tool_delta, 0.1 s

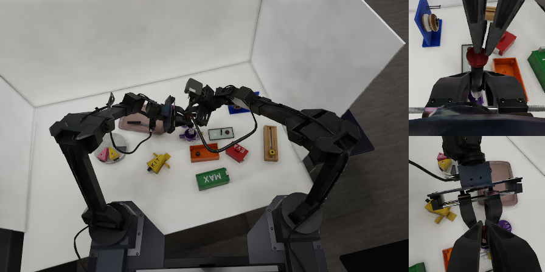R -67 721 483, -75 65 15, 19 0 98, 0. L -69 788 489, 80 60 3, 4 -1 -100, 13. Camera 942, -1 88 47, 100 1 0

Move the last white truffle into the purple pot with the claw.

R492510506498500501500 L494492499506500496488
